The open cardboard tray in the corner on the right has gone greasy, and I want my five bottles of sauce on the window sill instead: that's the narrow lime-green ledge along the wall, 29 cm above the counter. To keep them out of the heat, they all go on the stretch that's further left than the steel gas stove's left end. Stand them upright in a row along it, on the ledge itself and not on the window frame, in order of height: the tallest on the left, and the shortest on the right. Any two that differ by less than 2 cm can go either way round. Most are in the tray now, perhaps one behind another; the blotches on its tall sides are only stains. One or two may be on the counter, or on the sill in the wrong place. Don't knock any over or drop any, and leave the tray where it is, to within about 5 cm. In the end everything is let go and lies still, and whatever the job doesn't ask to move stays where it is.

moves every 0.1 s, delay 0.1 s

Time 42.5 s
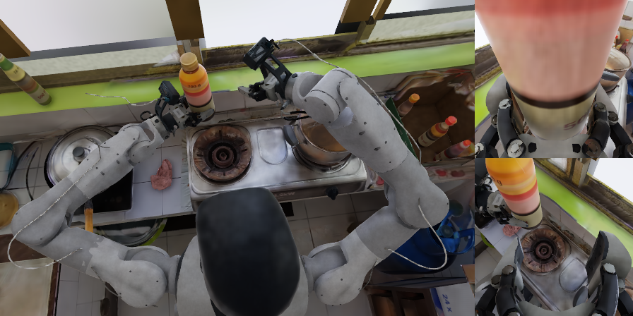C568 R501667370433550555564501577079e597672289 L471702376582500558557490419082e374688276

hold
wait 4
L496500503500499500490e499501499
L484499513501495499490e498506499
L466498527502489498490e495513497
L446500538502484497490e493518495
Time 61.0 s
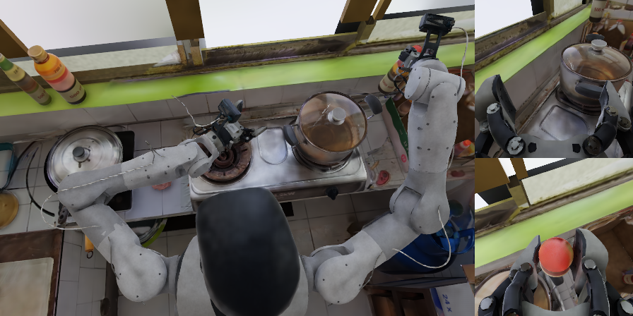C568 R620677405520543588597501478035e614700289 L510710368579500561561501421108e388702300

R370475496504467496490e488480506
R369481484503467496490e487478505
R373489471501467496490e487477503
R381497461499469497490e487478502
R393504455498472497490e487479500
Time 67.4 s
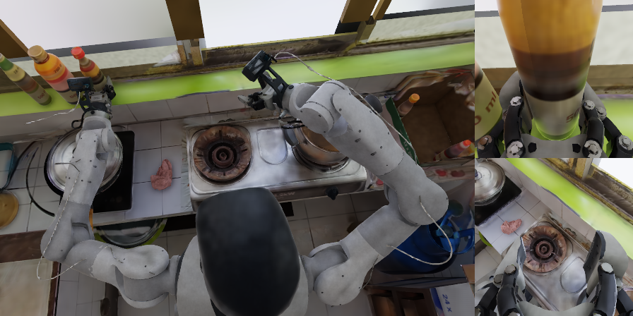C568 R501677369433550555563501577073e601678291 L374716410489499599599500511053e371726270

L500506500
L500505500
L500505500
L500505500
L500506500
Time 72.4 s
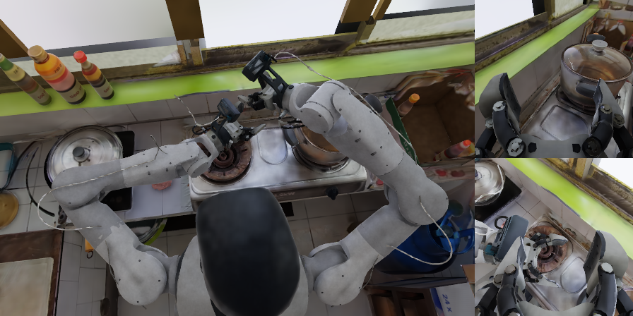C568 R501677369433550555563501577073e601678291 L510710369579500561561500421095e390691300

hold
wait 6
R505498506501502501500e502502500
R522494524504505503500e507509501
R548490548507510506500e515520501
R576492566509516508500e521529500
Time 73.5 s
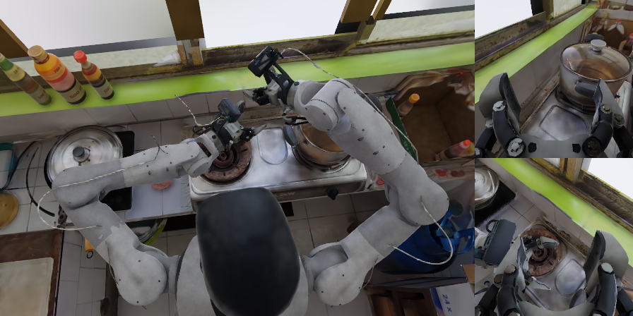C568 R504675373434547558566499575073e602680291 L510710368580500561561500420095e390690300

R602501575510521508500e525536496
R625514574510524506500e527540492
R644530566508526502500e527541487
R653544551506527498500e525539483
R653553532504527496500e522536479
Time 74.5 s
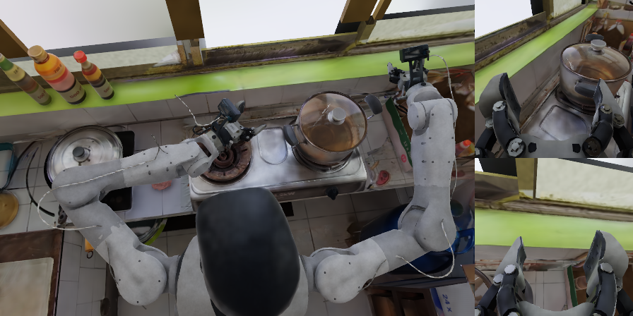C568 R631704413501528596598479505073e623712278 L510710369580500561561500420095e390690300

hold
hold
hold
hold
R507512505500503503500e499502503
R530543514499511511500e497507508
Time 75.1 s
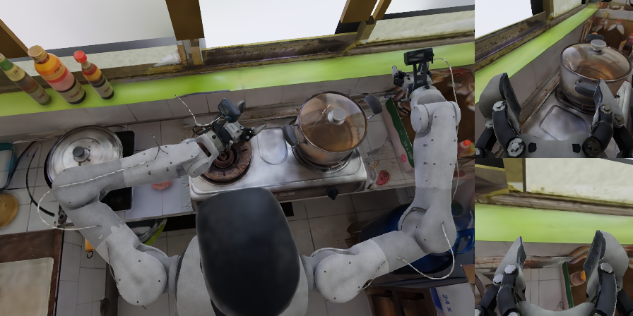C568 R634705412502528596598479504073e623713277 L510710369580500561561500420095e390690300

R560581516498522516500e494513513
R583605506496530515500e493517514
R584600491495530509500e493517513
R560567485496521503500e495513508
R525529491498508500500e498506503
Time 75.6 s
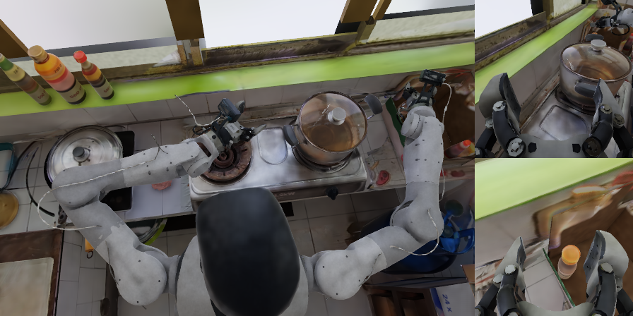C568 R664740415532532589594501466073e621719282 L510710369580500561561500420095e390690300

R504506499
hold
hold
hold
hold
R501505503500500500489
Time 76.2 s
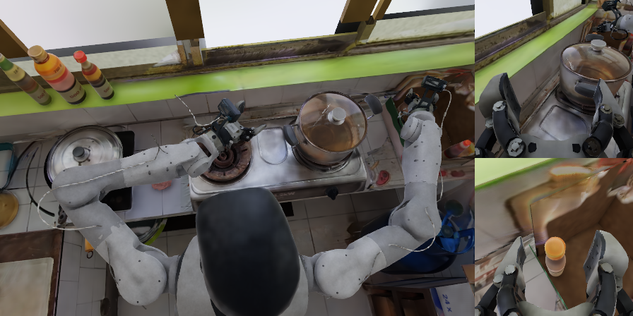C568 R671748413538534586591500459073e620720283 L510710369580500561561500420095e390690300

R502511505500500500489
R502515505499501500493
R503515505
R503514505
R504514504
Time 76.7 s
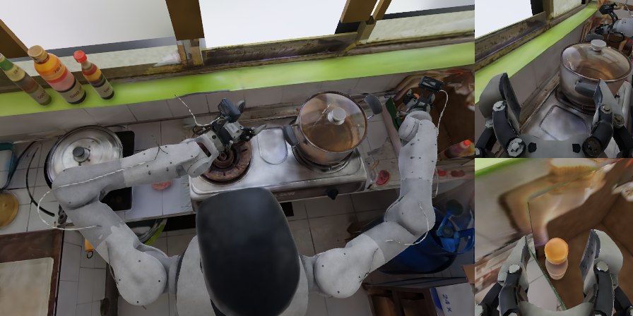C568 R671752415538534586591501459063e618722286 L510710369580500561561500420095e390690300

R504514504
R503513504
R502512503
R502510503
R502509503
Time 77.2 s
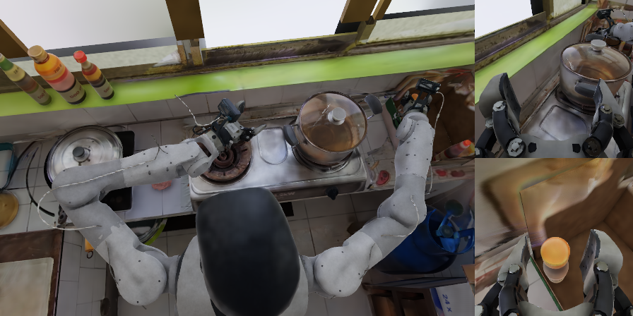C568 R673758417539534586591500459063e615724291 L510710369580500561561500420095e390690300

R502507502
R502504501500500500460
R501502500500500500460
R500501500500500500460
R500500500500500500467
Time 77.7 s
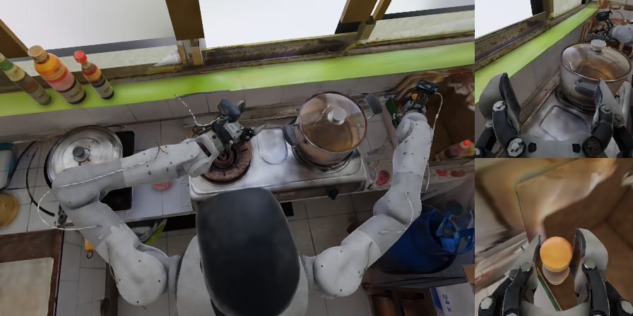C568 R673760418538534586591500459034e613725294 L510710369580500561561500420095e390690300

R500500500500500500467
R500501500500500500467
R502495497
R504490495
R507485494
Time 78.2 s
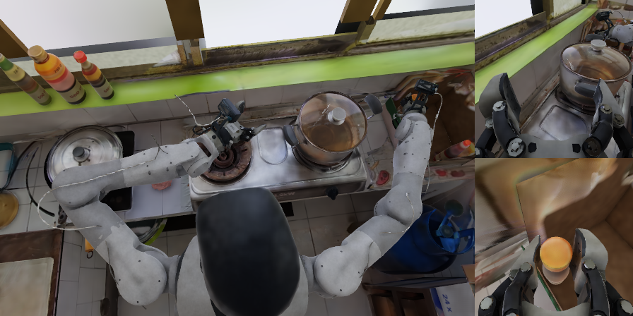C568 R673760418538535586591500459034e613725293 L510710369580500561561500420095e390690300

R507481495
R506482496
R504487498
R502492499
R501495500
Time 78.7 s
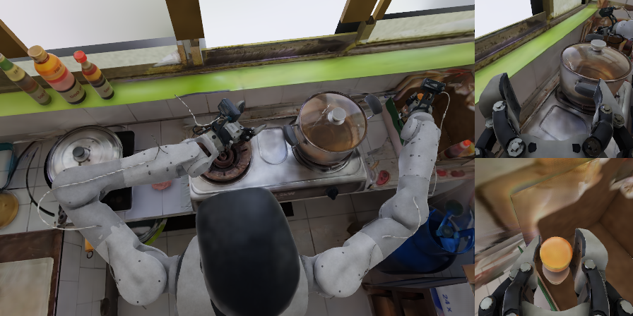C568 R675756415538535585591500459034e616723290 L510710369580500561561500420095e390690300

R501495500
R502495500
R502495500
R502495500
R501497500
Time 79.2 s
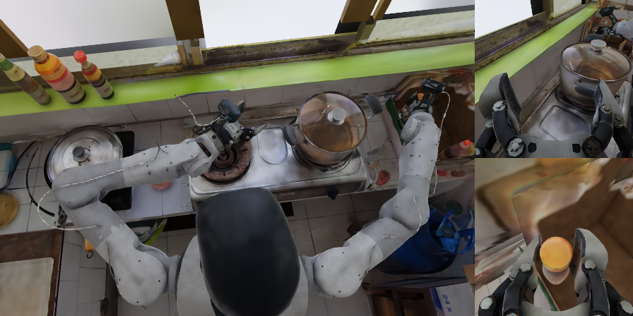C568 R675755415538535586591500459034e616723290 L510710369580500561561500420095e390690300

R501498500
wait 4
R500490503e499497502
R501464506501500499490e497489506
R503429508e494477509
R506400504502500499490e491465511
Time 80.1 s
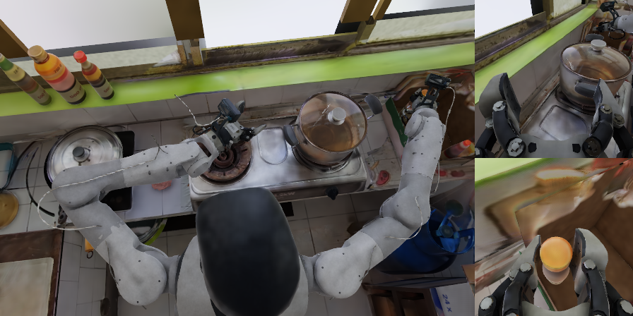C568 R676746416539535585591498459034e615719291 L510710369580500561561500420095e390690300

R510384492502502500490e490457509
R512382477501504501490e490453504
R512391465501505503490e490453498
R509409460501504503490e492457493
R506432462500503503490e495467491
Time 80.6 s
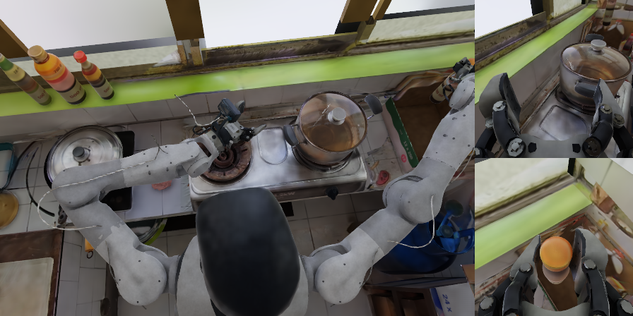C568 R682694406543537583589498454034e610699294 L510710369580500561561500420095e390690300

R503460474500502502490e496480494
R498483491e498493498
R497496500
R497501502
R497501502
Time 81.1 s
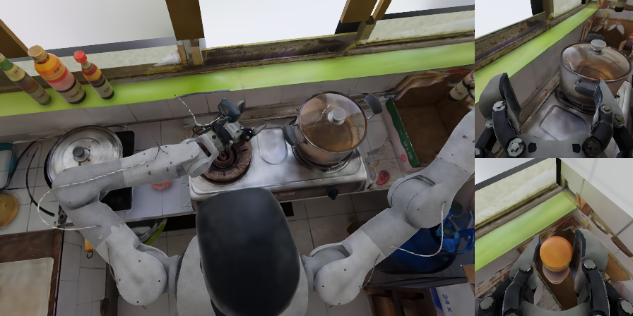C568 R684679397545537582588501452034e609691291 L510710369580500561561500420095e390690300

R496501503
R497501502
R497501502
R498501501
hold
Re498498501
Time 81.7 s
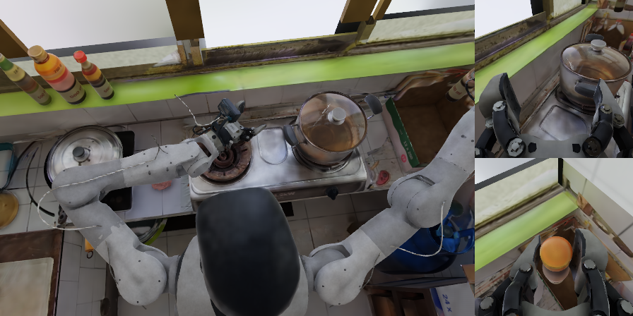C568 R683679397544537582588500452034e609691292 L510710369580500561561500420095e390690300

Re497497502
Re497497502
Re497497502
Re497497502
Re497497502
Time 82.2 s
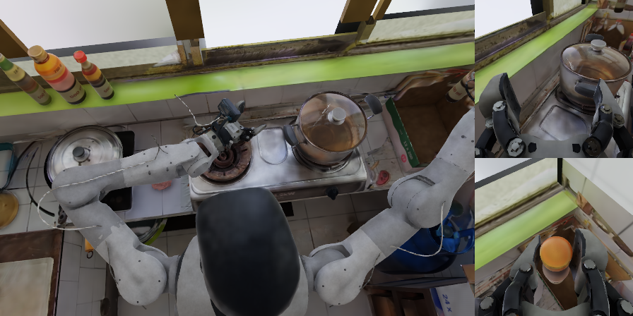C568 R683680397544538581588500452034e609691291 L510710369580500561561500420095e390690300

Re497497502
Re497497502
Re497497502
R496498503e496497503
R483495512500497500490e496498504
R463491523501492499490e495500506
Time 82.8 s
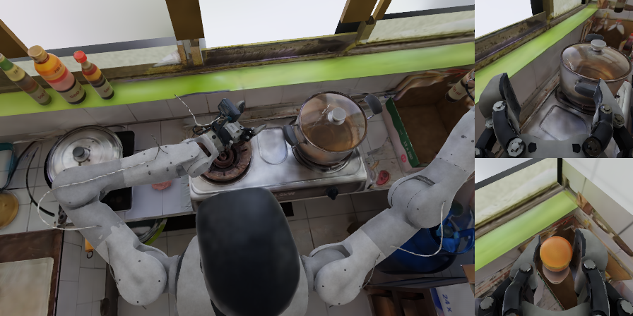C568 R683680397544538581588501452034e609691291 L510710369580500561561500420095e390690300

R442487533502488499490e498505505
R424487538502485499490e497507507
R407487540503482499490e496508509
R391486537503479499490e495509510
R380489529502477499490e493509512
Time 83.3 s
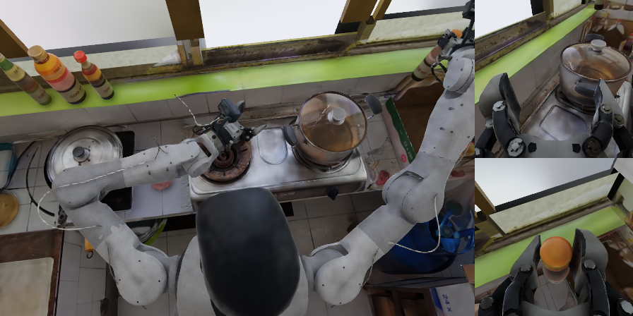C568 R647672415523533591597501475034e607693295 L510710369580500561561500420095e390690300

R370491520502475500490e492510512
R364495507501474500490e492512512
R362498492501473500490e492513512
R364501478500473500490e492514511
R371504464500473499490e492514511
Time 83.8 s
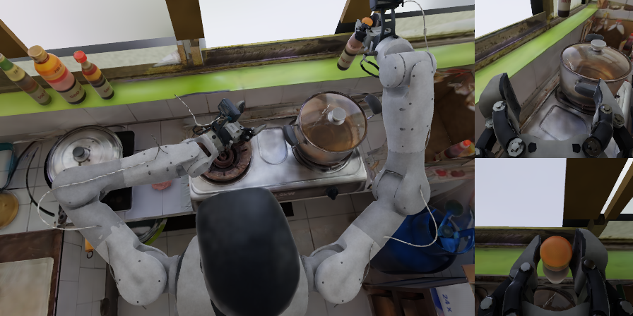C568 R586668421485531594599502515034e604698300 L510710369580500561561500420095e390690300

R380507452500474499490e493515510
R393509443499475500490e493515509
R407511438499477499490e493514508
R422511436500479499490e494514507
R436512438499481499490e495513506
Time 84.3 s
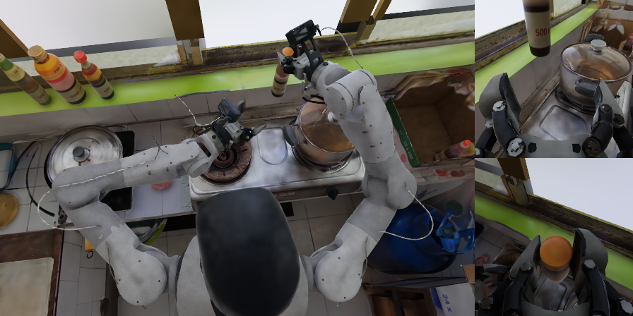C568 R527672397446532578582501557034e600705305 L510710369580500561561500420095e390690300

R450512444499485499490e495511505
R463510454500488499490e496509504
R475508466500491499490e497507503
R487505481499495499490e498504502
R496503493e499502501
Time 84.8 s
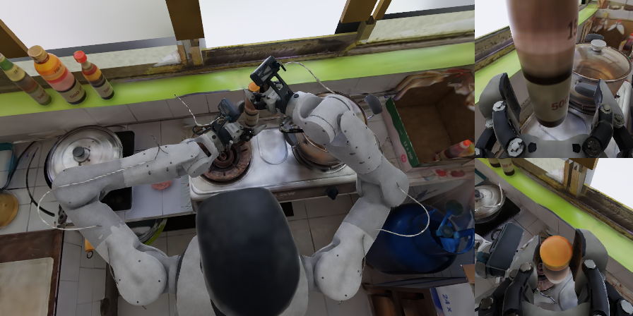C568 R501677370428534561565500576034e598710308 L510710369580500561561500420095e390690300

hold
hold
hold
hold
L500500500500500500460
L500500500500500500460
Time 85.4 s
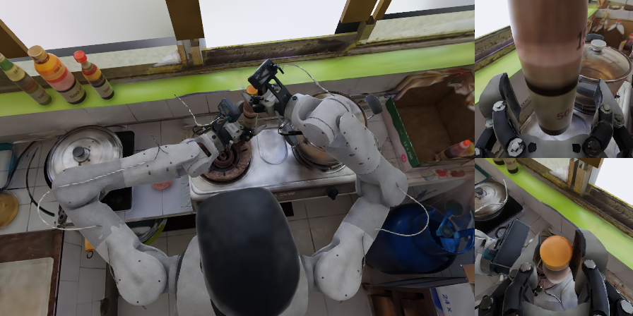C568 R500677369428534560564500577034e597710308 L510710369580500561561500420089e390690300

L500500500500500500460
L500500500500500500460
L500500500500500500460
L500500500500500500460
L500500500500500500460
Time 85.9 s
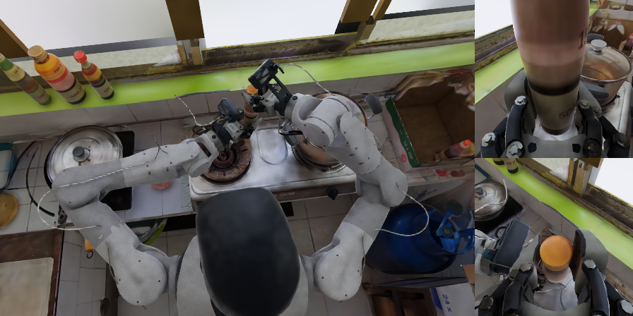C568 R500677369428535560564500577034e597710308 L510710369580500561561500420041e390690300

L500500500500500500460
R500500500500500500540
R500500500500500500540
R500501500500500500538
R499502500500500500518 L500497499
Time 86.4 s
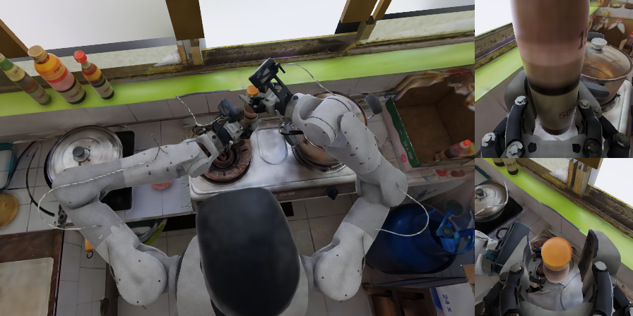C568 R501677369427534560564501577066e597710308 L510711369579501561561500421041e390690300

R499502500500500500505 L500497499
R499502500 L500497500
L500497500
L500498500
hold
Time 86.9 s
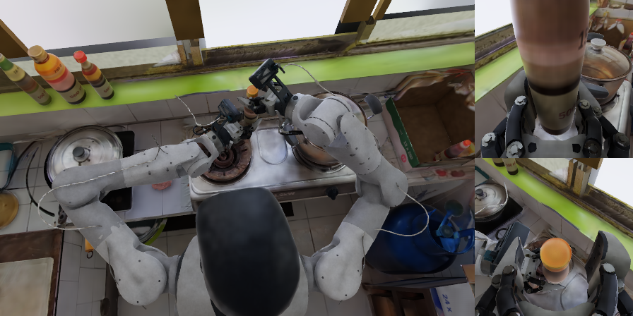C568 R500677369427534560564501577077e598710308 L510711368580501560560500420041e390691300

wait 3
L497498505500499500490e499503500
L486494517501495498490e495511499
L469490535502488496490e490522496
L448488551502482496490e486531493
L425490561502477495490e482536488
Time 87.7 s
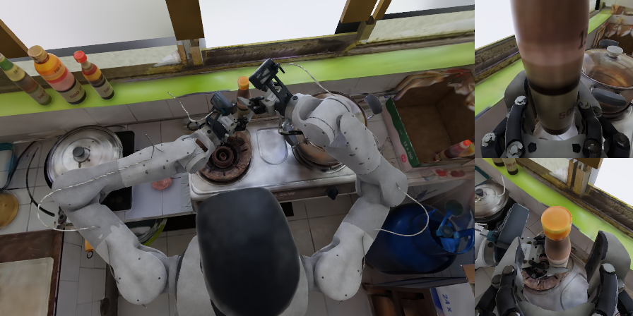C568 R500677369427534560564501577077e598710308 L502707378572496569569501428041e387696298

L400495566501472495490e481538482
L379506564499468497490e480537477
L364513554498466498490e482534474
L358519540497466500490e483529472
L363521523496468501490e486522472
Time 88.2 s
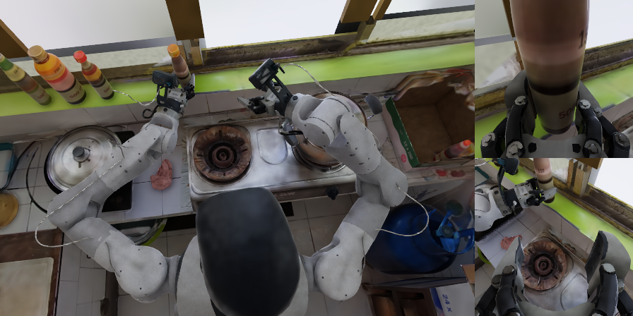C568 R500677369427534560564501577077e598710308 L453706406532493594594498467041e378713290

L380520509496472501490e488516475
L407517500496479502490e492510480
L445511498497488501490e495506488
L479505499499496500490e498503495
L498502500
